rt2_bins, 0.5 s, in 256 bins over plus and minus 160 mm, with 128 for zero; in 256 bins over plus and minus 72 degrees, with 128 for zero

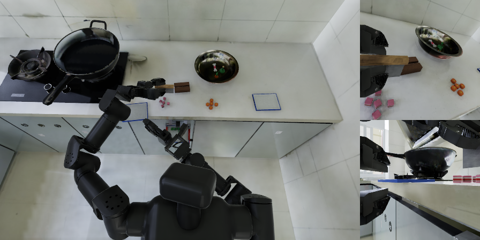R 467 226 5, 61 79 0, 0 0 -100, 32. L 644 134 98, 57 -60 -56, -70 0 -72, 20. Camera -13 26 961, 47 1 -88, 3 -100 0

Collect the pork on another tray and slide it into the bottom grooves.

0 139 144 128 128 128 129 170 128 128 128 128 128 128 236
